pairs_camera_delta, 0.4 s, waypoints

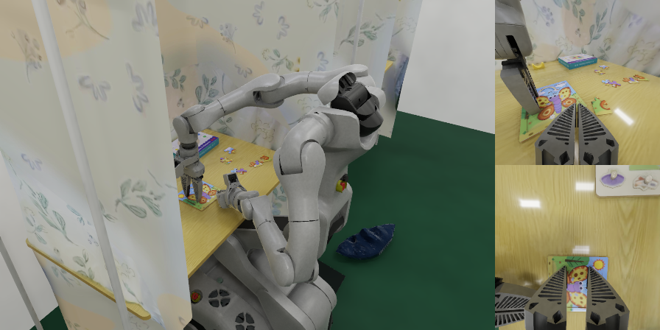R -219 125 1659, -1 82 57, -81 -34 48, 49. L -109 113 1679, -36 -4 93, 91 -23 34, 4. Camera 1061, 0 -83 -56

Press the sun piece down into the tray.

R: position x=+1 y=+0 z=+0 rotation rx=-0.1 ry=+0.2 rz=+0.1 grip=-45 | L: position x=+0 y=+0 z=+0 grip=+1
